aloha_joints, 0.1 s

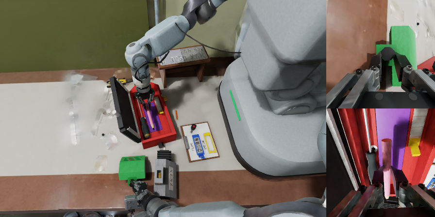R joints -35 67 -17 77 145 20 75, 423 -72 117, -6 26 -96, -98 -21 0, 14. L joints 32 -44 44 -51 -100 16 27, 507 256 62, 50 -58 -65, -1 -75 66, 20. Camera 379 439 911, -3 -54 -84, -100 8 -1
[0.557, -0.775, 0.771, -0.889, -1.742, 0.276, 0.476, 0.20, -0.609, 1.161, -0.297, 1.346, 2.526, 0.346, 1.309, 0.13]

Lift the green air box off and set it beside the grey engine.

[0.556, -0.804, 0.776, -0.831, -1.732, 0.271, 0.500, 0.00, -0.609, 1.161, -0.297, 1.346, 2.526, 0.346, 1.309, 0.00]
